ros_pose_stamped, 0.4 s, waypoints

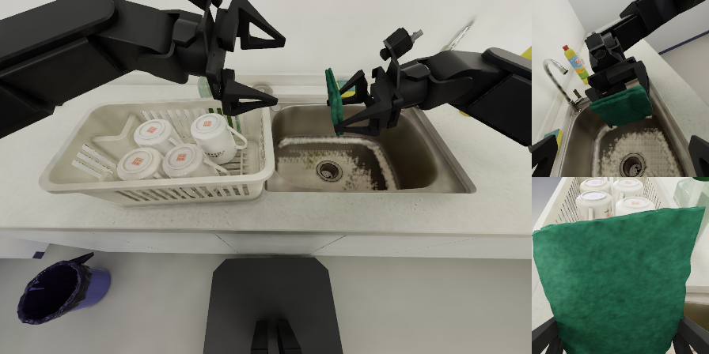R 503 -125 182, 0 91 -41, 100 1 1, 74. L 498 7 269, -8 -98 -17, -91 15 -40, 100. Base. Camera 220 24 413, 51 -1 -86, -2 -100 0
right_pose: {position: {x: 0.5027, y: -0.1253, z: 0.1817}, orientation: {x: -0.591, y: -0.597, z: -0.385, w: 0.382}}
right_gripper: {position: 0.0736}
left_pose: {position: {x: 0.4981, y: 0.0069, z: 0.2694}, orientation: {x: 0.390, y: -0.657, z: 0.525, w: 0.375}}
left_gripper: {position: 0.0996}
base: {forward: 0.0000, left: 0.0000, turn_left: 0.000}

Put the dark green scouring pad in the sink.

right_pose: {position: {x: 0.5190, y: -0.1923, z: 0.1061}, orientation: {x: -0.664, y: -0.664, z: -0.245, w: 0.239}}
right_gripper: {position: 0.0596}
left_pose: {position: {x: 0.5175, y: 0.0512, z: 0.2645}, orientation: {x: 0.294, y: -0.778, z: 0.512, w: 0.214}}
left_gripper: {position: 0.1000}
